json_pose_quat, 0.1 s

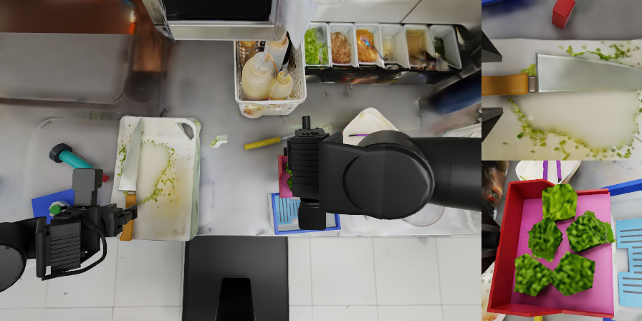R 403 -160 189, 35 -24 -90, 0 97 -26, 18. L 249 301 57, 20 -2 -98, -3 -100 1, 49. Camera 293 -6 707, 14 -1 -99, 0 -100 1
{"right": {"position": [0.403, -0.160, 0.189], "rotation": [0.178, -0.026, 0.975, -0.127], "gripper": 0.018}, "left": {"position": [0.249, 0.301, 0.057], "rotation": [0.006, 0.995, -0.017, 0.103], "gripper": 0.049}}

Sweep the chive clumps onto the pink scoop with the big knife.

{"right": {"position": [0.397, -0.161, 0.193], "rotation": [0.203, -0.022, 0.971, -0.124], "gripper": 0.000}, "left": {"position": [0.247, 0.310, 0.070], "rotation": [0.007, 0.993, -0.034, 0.112], "gripper": 0.050}}
